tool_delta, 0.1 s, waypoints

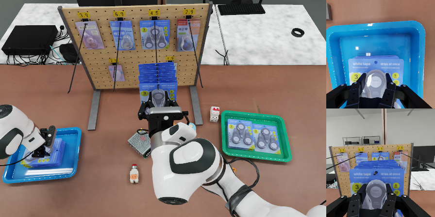R -15 574 429, -7 13 99, 100 1 7, 47. L -543 938 380, 0 100 0, 3 0 -100, 47. Camera 1010, 0 84 55, 100 0 0

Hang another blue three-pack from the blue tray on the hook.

R501498514499508498466 L500500500499501500461
